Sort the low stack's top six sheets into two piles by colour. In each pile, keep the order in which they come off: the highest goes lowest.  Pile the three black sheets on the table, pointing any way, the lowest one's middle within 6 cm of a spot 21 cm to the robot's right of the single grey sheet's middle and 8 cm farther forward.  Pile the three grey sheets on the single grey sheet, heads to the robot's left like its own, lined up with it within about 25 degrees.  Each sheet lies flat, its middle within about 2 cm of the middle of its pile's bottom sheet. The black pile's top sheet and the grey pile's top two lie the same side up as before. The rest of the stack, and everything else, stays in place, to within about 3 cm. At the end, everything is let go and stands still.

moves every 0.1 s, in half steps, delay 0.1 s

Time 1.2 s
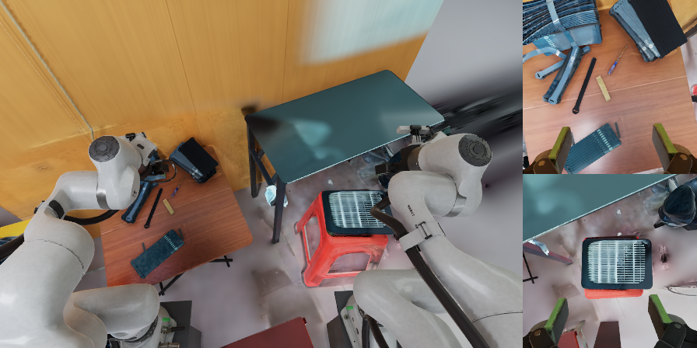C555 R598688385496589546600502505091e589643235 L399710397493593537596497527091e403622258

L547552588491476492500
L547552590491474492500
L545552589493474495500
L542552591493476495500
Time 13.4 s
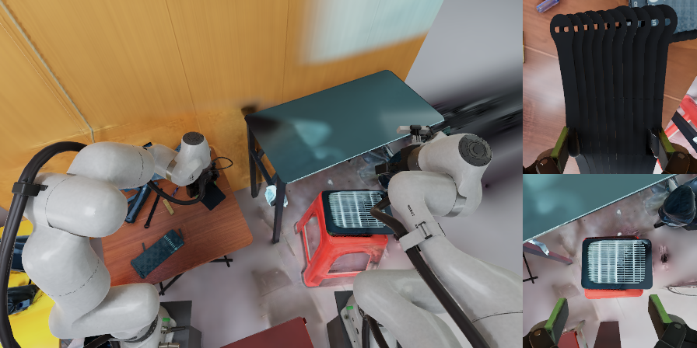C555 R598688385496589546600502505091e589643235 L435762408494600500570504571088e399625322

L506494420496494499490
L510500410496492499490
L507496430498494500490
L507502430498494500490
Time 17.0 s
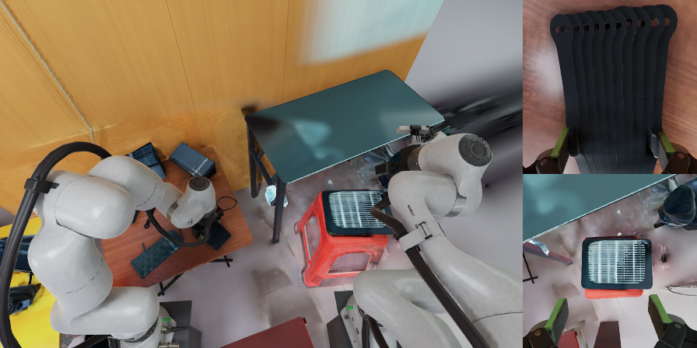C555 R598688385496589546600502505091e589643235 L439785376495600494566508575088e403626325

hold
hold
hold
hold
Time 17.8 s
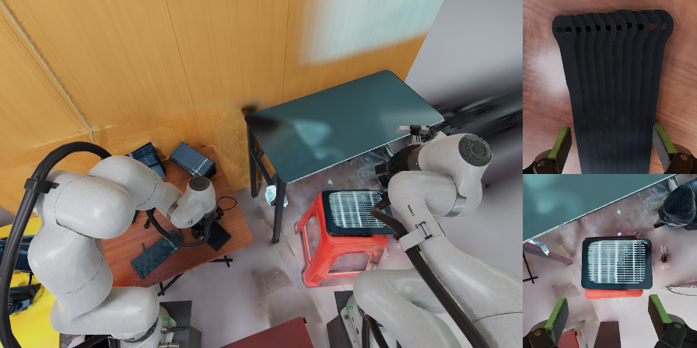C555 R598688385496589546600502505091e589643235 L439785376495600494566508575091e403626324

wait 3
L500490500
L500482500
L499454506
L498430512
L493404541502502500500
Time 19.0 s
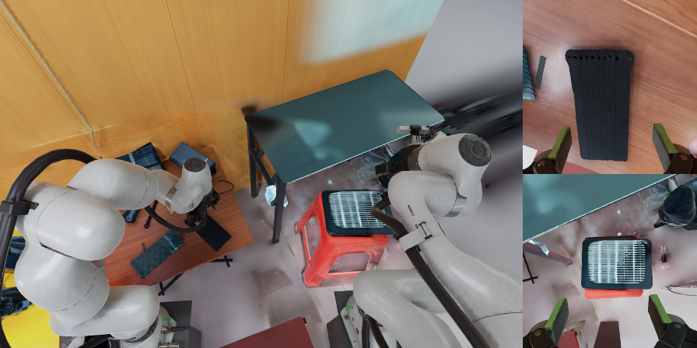C555 R598688385496589546600502505091e589643235 L435765389493600498565506576091e402621313

L493472560
L491482563501498496500
L491488572501498496500
L488490587503498496500
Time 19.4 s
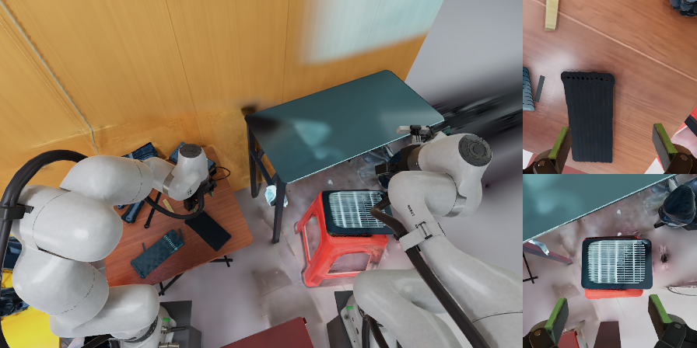C555 R598688385496589546600502505091e589643235 L433759398493600501563504578091e401621312

L491498574
L488504579500500498500
L485508585502500498500
L483508596
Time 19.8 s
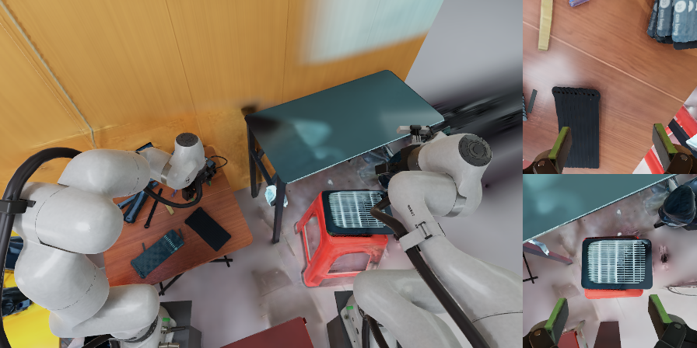C555 R598688385496589546600502505091e589643235 L430756409494600503561501579091e400622316

L485510581502500498500
L485514585502500498500
L484516589502500498500
L480516598502500498500
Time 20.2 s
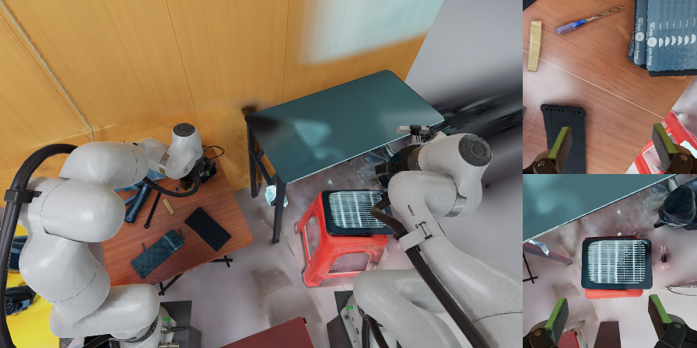C555 R598688385496589546600502505091e589643235 L427754420494600506560499580091e398625322

L483518580
L483522584502500500500
L480524588
L476524599502500500500
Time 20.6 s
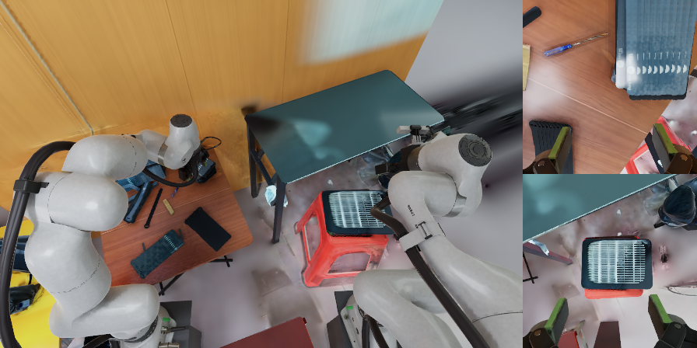C555 R598688385496589546600502505091e589643235 L423753431494599508558497581091e397628328

L483526582
L481530580
L482532576500502500500
L483532574
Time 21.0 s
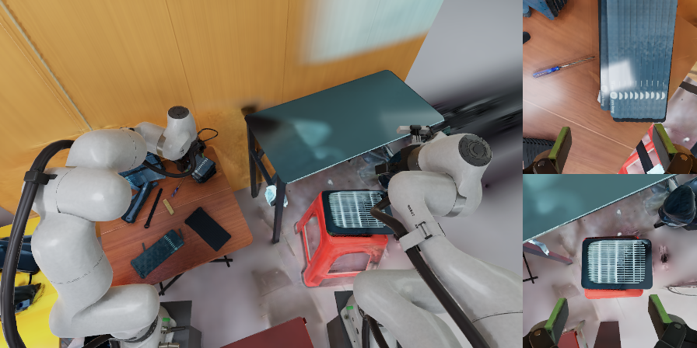C555 R598688385496589546600502505091e589643235 L420753442494599510557495582091e396632334

L484530568
L490530553
L492530545
L493530537
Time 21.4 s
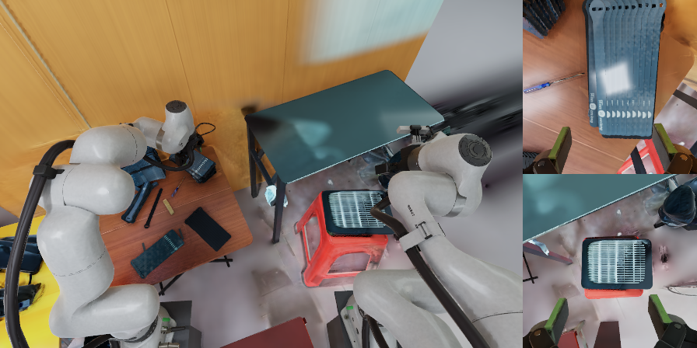C555 R598688385496589546600502505091e589643235 L417754449494599510556495582091e395635339

L492530533
L492530531
L493530529
L493530529
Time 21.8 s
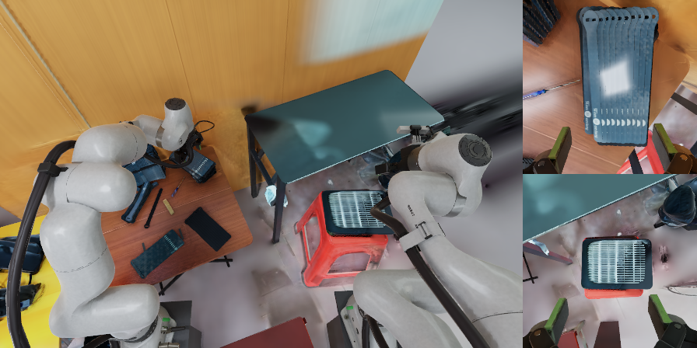C555 R598688385496589546600502505091e589643235 L416754452494599510557495582091e394637341

L493530529
L495530526
L496528520
L499528514
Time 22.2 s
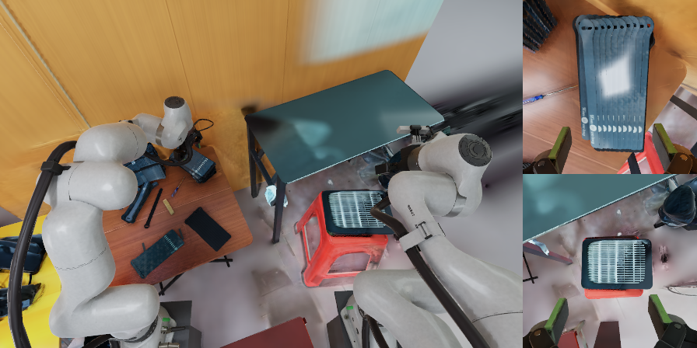C555 R598688385496589546600502505091e589643235 L415755455494599510557495582091e394639342

L500526510
L501526508
L501526508
L501524508
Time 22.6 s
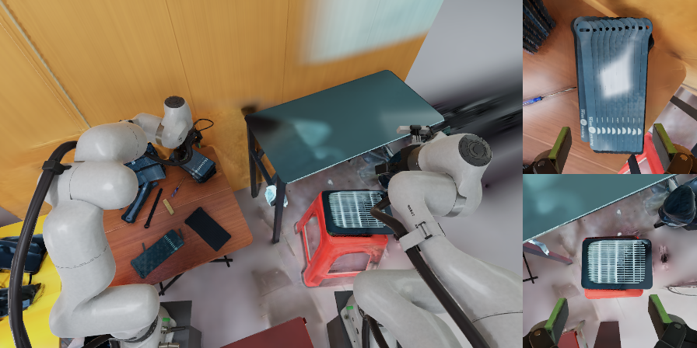C555 R598688385496589546600502505091e589643235 L414756455494599510557495582091e394640344

L501518506
L501508506
hold
L500496502
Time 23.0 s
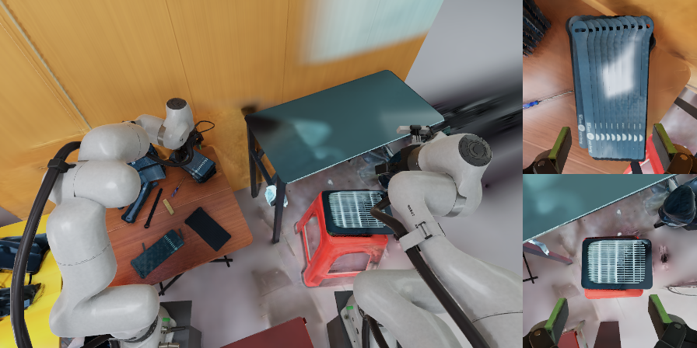C555 R598688385496589546600502505091e589643235 L415759456494599509558496581091e394642345

L500494498
L501496496
L499498496
L499498496
L499498496
L499498496
L499498496
L499498496
L507516495499502496500
L511530494497504491500
L513532496497504491500
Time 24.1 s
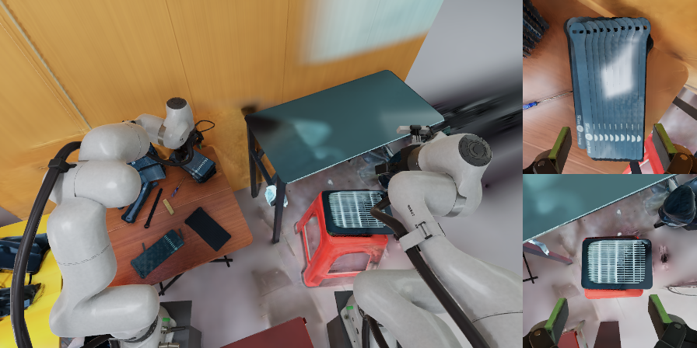C555 R598688385496589546600502505091e589643235 L415759456494599509559496581091e394642346

L516540501498502489500
L517542505498502489500
L517542507500500488500
L517536509500500488500
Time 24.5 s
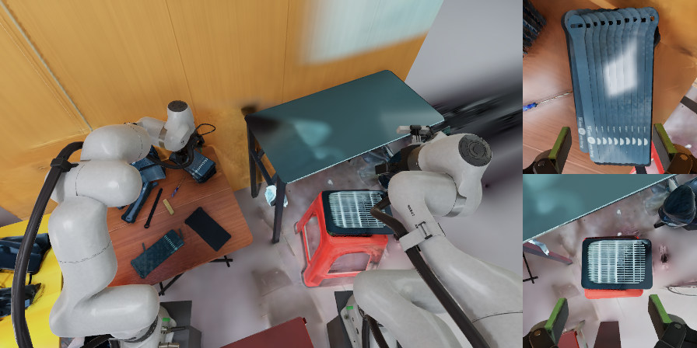C555 R598688385496589546600502505091e589643235 L415763455495600507560497580091e394643347

L516532513500500488500
L514528513502500490500
L513528517502500490500
L511524516501498492500
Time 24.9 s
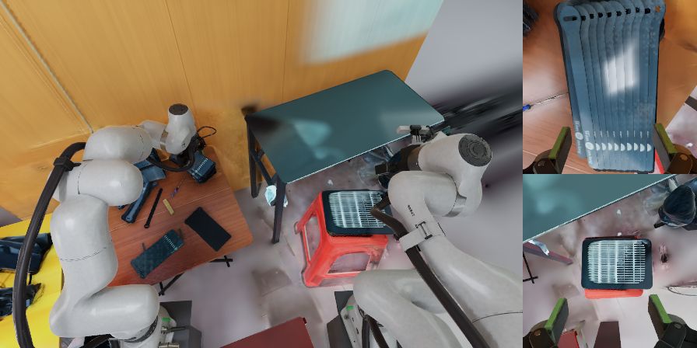C555 R598688385496589546600502505091e589643235 L416767455496600507561497579091e394645348

L511522516501498492500
L509520518501498492500
L509516518503498492500
L509514518503498492500
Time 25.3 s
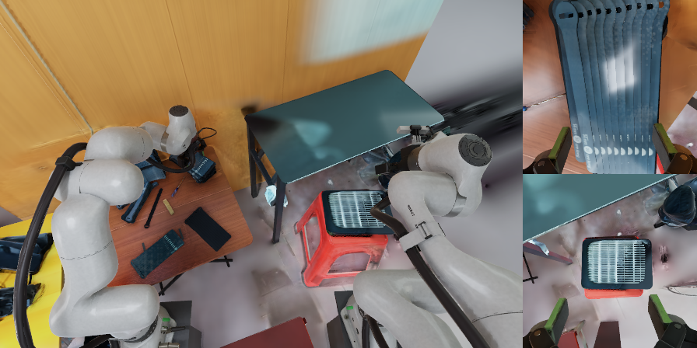C555 R598688385496589546600502505091e589643235 L416769455497600507561497579091e394646349

L509512516503498492500
L509510516501498492500
L510510514501498494500
L510510514501498494500
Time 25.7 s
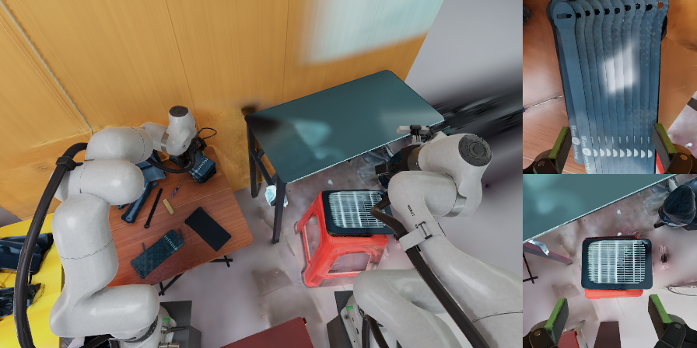C555 R598688385496589546600502505091e589643235 L416769455497600507560496580091e394646349

L508508512501498494500
L506506509
L503504505
hold
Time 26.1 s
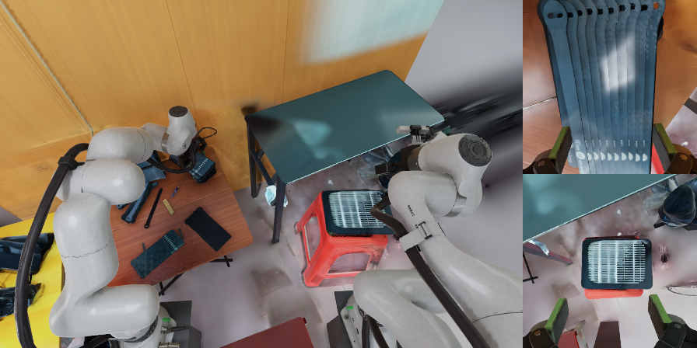C555 R598688385496589546600502505091e589643235 L417770457499600508560495580091e394648350

hold
hold
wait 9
L494498497
L490498498
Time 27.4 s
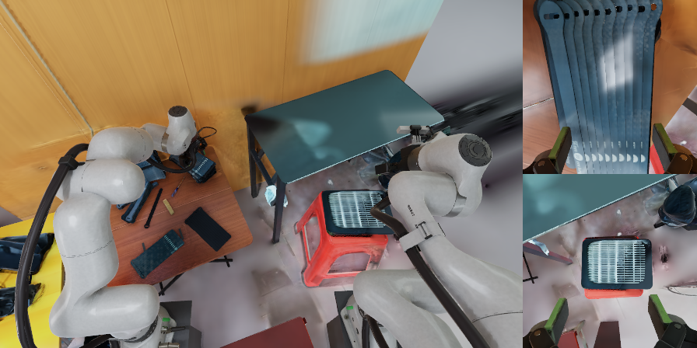C555 R598688385496589546600502505091e589643235 L417770457500600508560494580091e393648351

L486498499
L484498499500498500500
L482498499
L482498499500496500500
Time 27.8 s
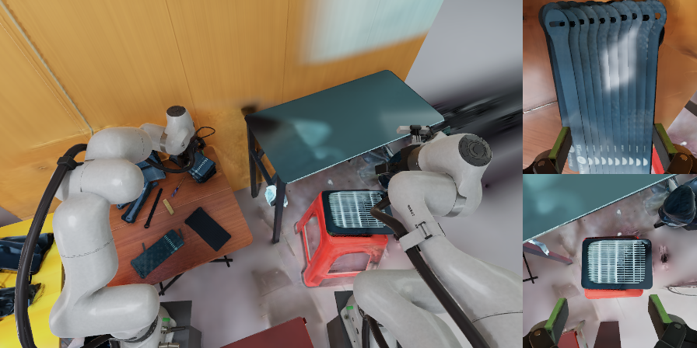C555 R598688385496589546600502505091e589643235 L415770458500600508559494580091e393648351

L488500498
L492502497
L497506495
L497510493
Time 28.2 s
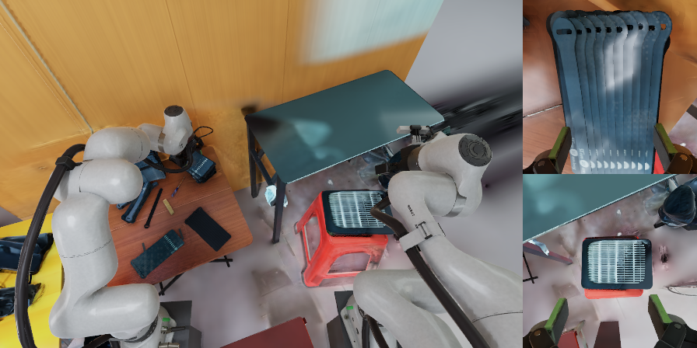C555 R598688385496589546600502505091e589643235 L414770458500600508558494581091e392648351

L497514491498498500500
L497518491
L497516493
L497512495
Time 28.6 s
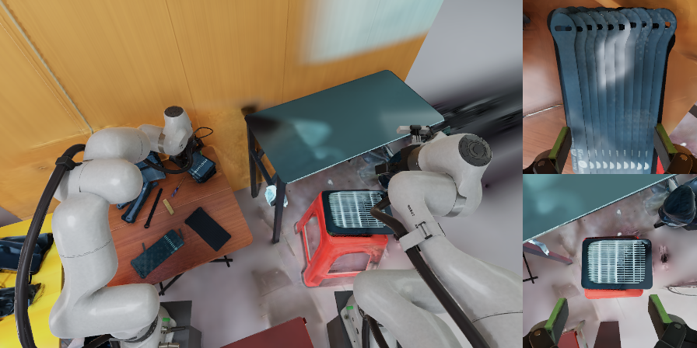C555 R598688385496589546600502505091e589643235 L414771457500600507558495581091e392648351

L496510497
L496508497
L496508497
L496508497
L496508497
L496508497
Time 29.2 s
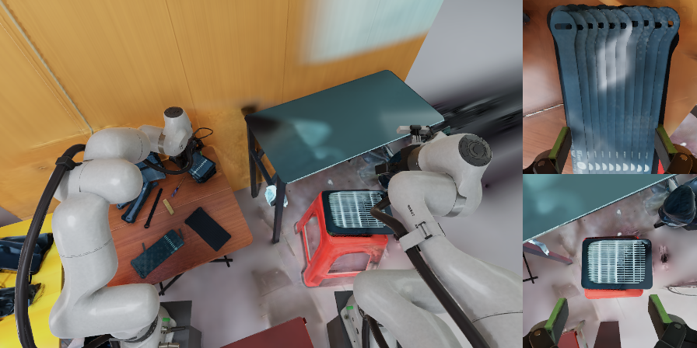C555 R598688385496589546600502505091e589643235 L414772457500600507558494581091e392648351

L496506497
L496504499
L496502497
L498502500
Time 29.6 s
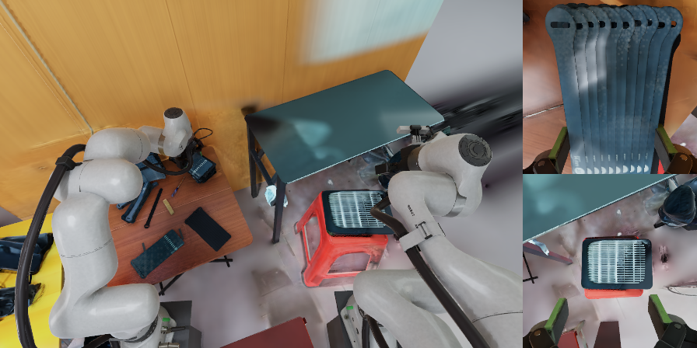C555 R598688385496589546600502505091e589643235 L414772456500600507558494581091e392648351

hold
hold
hold
hold
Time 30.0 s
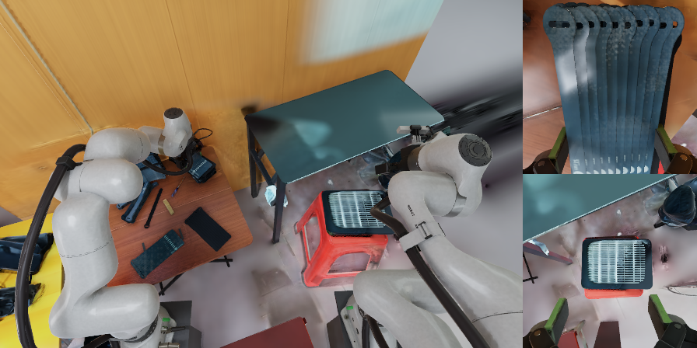C555 R598688385496589546600502505091e589643235 L413772456500600507558494581091e392648351

hold
hold
L500500500498500500486
L500500500498500500486
L498502498498500502489
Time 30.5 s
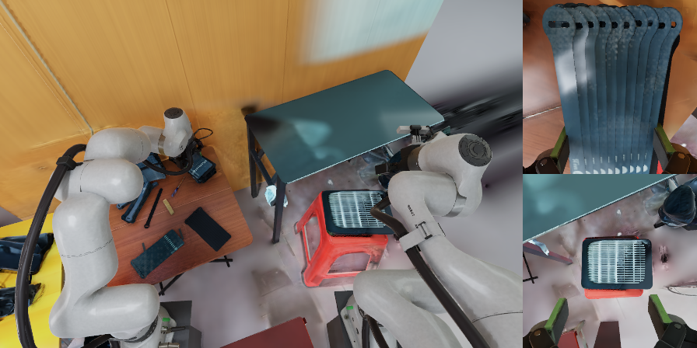C555 R598688385496589546600502505091e589643235 L414772457500600507558494581089e392648351

L498502498498500502489
L498502498498500502489
hold
hold
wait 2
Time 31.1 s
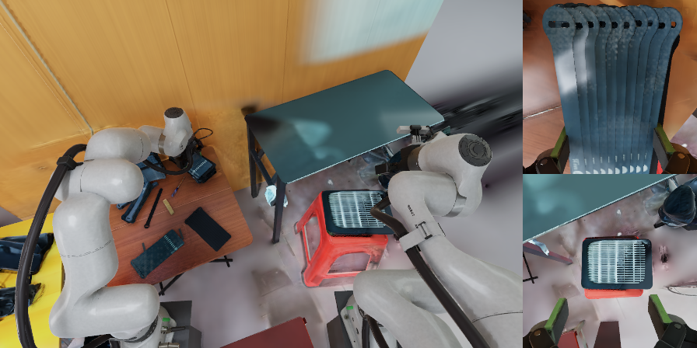C555 R598688385496589546600502505091e589643235 L413772456500600506558495581089e392648351

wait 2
L500496498
L500490498
L503472494
L508454491
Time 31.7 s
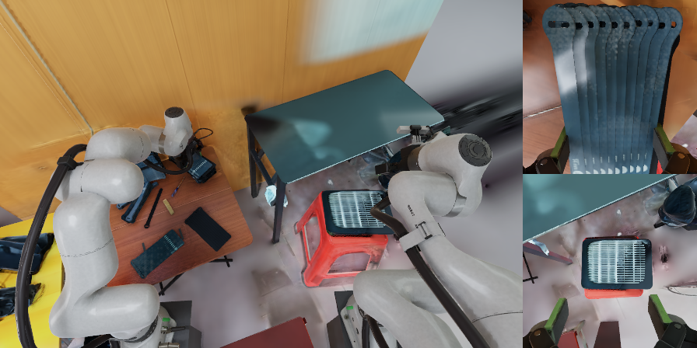C555 R598688385496589546600502505091e589643235 L413772456499600506558496582089e392648351

L508456491
L509458496
L509464497
L510468500
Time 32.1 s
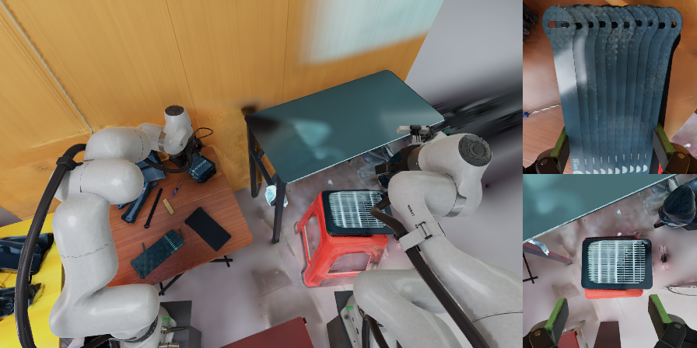C555 R598688385496589546600502505091e589643235 L413770455498600504558498581089e393648350

L510470500
L510468502
L508472499
L507480497
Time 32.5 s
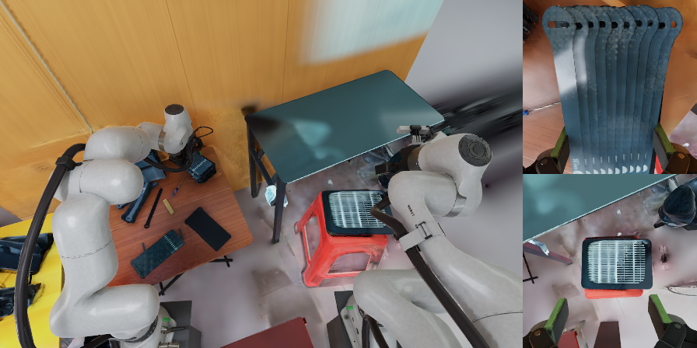C555 R598688385496589546600502505091e589643235 L414768456499600505558496582089e393647349

L503490494
L503498494
L500504498
L500504502
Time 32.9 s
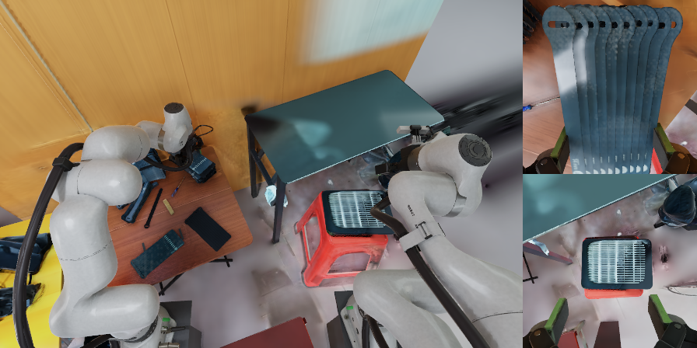C555 R598688385496589546600502505091e589643235 L414766455499600505558496581089e393645348

L499504504
L499502506
L499502506
L499502504
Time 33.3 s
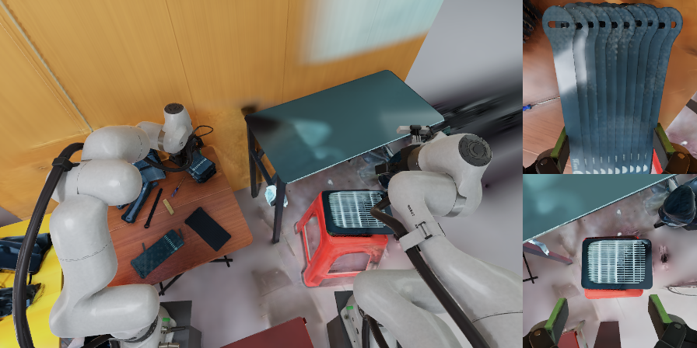C555 R598688385496589546600502505091e589643235 L414766455499600506558496582089e393645348

L501502504
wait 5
L507490495
L517478487
L528464467
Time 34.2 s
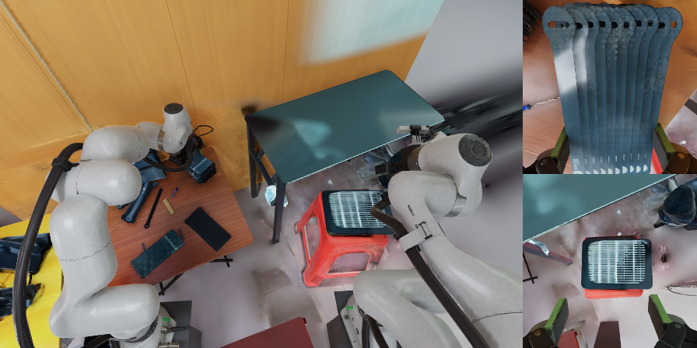C555 R598688385496589546600502505091e589643235 L415766455500600506558495581089e393644347

L539452444
L537446421
L534446404
L523450394
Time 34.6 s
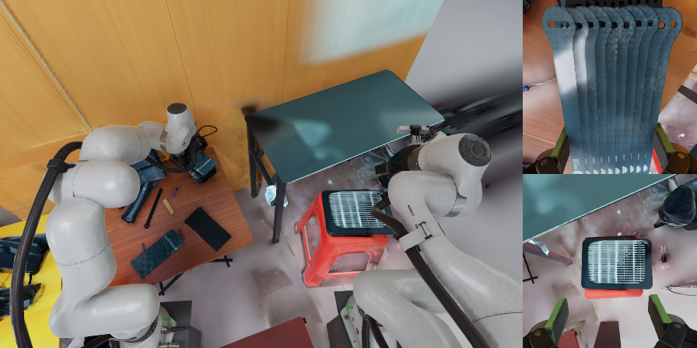C555 R598688385496589546600502505091e589643235 L422761449501600506558495581089e394639343

L514454389
L505458385
L499462384502494502490
L492464385502482502490
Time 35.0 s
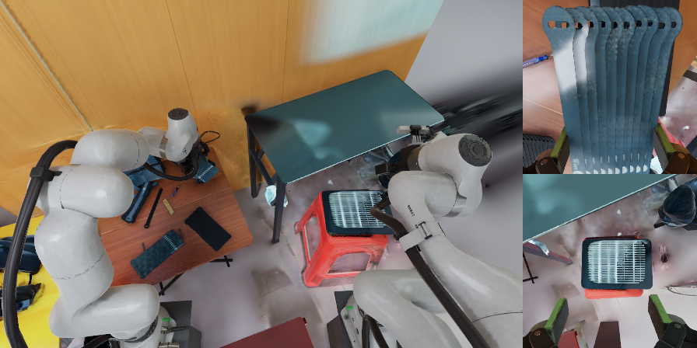C555 R598688385496589546600502505091e589643235 L425757435501600505558495581089e396631333

L488466384500470502490
L482468385500460502490
L480468387500454502490
L476470388502452502490
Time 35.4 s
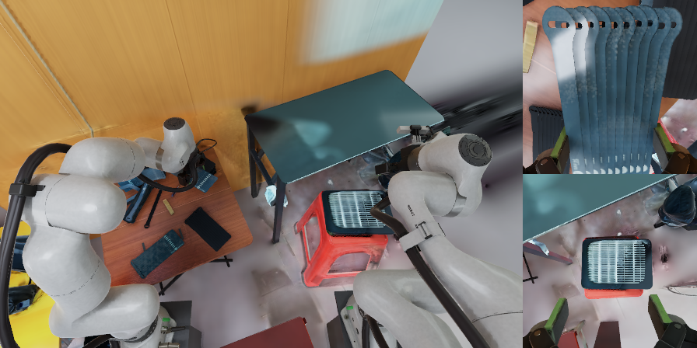C555 R598688385496589546600502505091e589643235 L424755420500600503544497590089e398624321

L473472389502450502490
L469474393502448500490
L466476394502448500490
L462480398502448500490
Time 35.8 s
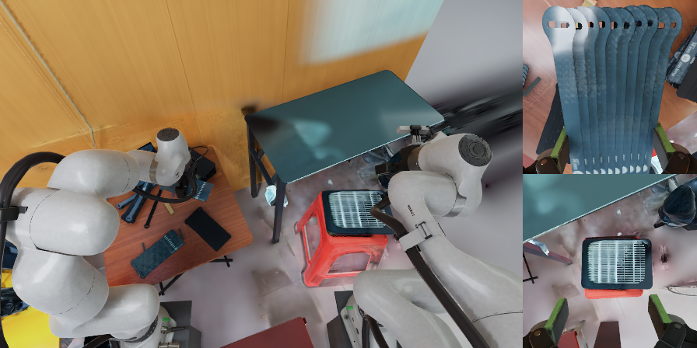C555 R598688385496589546600502505091e589643235 L420753405500600502520498598089e399620309

L457482399502446500490
L455484400502446500490
L452486404502446500490
L450490406502446500490
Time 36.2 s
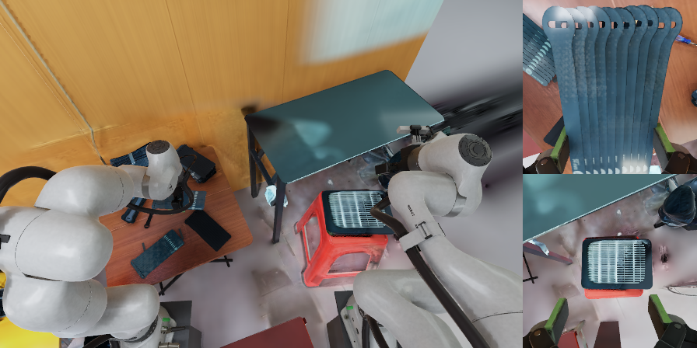C555 R598688385496589546600502505091e589643235 L415754390500600499493501600088e400617298

L449494410502446500490
L447500411504446501490
L447504413504448501490
L448510417504448501490
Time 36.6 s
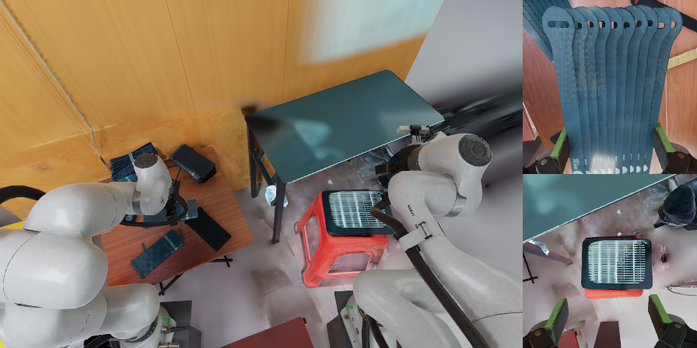C555 R598688385496589546600502505091e589643235 L407756377500600498466502594088e401616287

L448512419502448500490
L448520426502450500490
L450526430502452500490
L453538437504454501490
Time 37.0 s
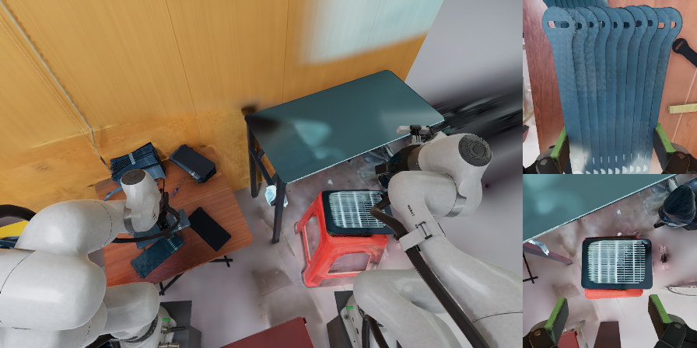C555 R598688385496589546600502505091e589643235 L400761365501600497443503582088e402617281

L455548443504458499490
L463556455502472498490
L472558466502484498490
L482554476500492500490e557506567
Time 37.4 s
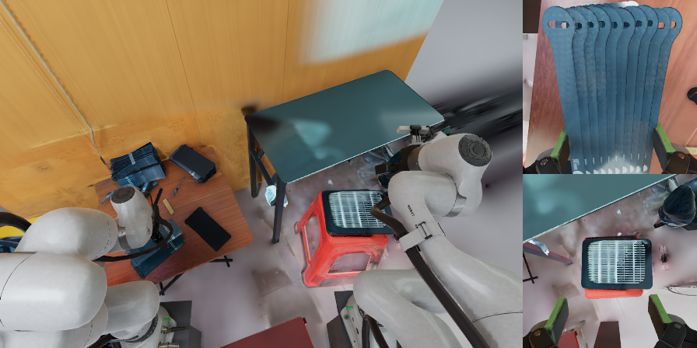C555 R598688385496589546600502505091e589643235 L393768357501600498430502571088e404617282

L492552486e545506577
L496548491e521506577
L499542496
L502536498
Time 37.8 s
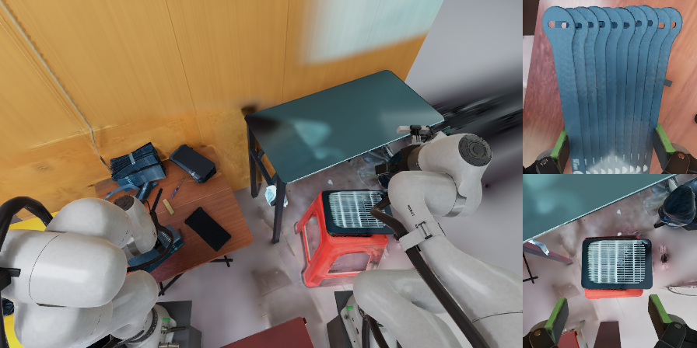C555 R598688385496589546600502505091e589643235 L391776354500600498428501569088e407617292

L506530501
L508524501501504496490
L508522503501506496490
L507520505
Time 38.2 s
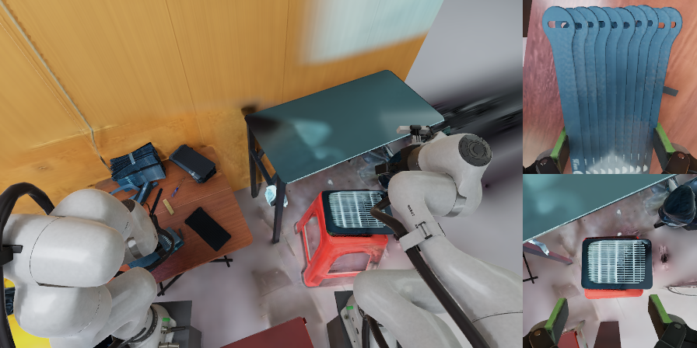C555 R598688385496589546600502505091e589643235 L390779354500600499428501569088e405618298

L509520506
L509518506
L511512506
L511506506
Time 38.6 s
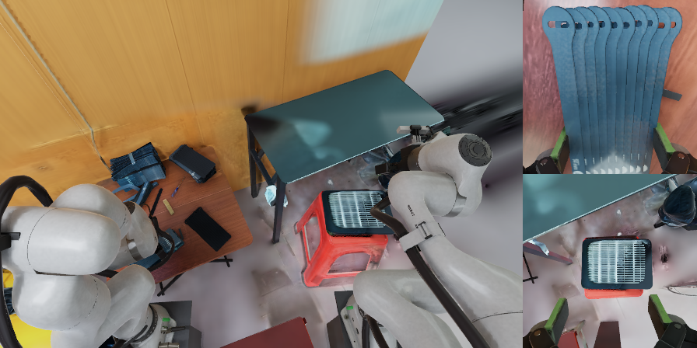C555 R598688385496589546600502505091e589643235 L390782353501600499429502570088e402618302

L511502508
L510500510
L508500510
L508500512
